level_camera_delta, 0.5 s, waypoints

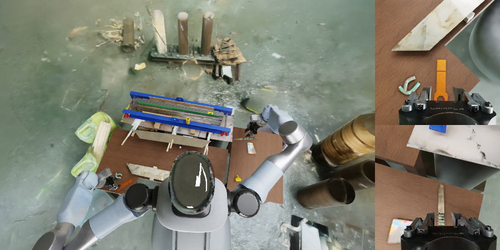R 401 1293 600, -27 96 -2, -9 0 100, 31. L -463 1293 260, 21 97 14, 54 0 -84, 42. Camera 1794, -1 88 47, 100 2 0

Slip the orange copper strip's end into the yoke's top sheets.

R550499505503499469499 L516563509500499500499
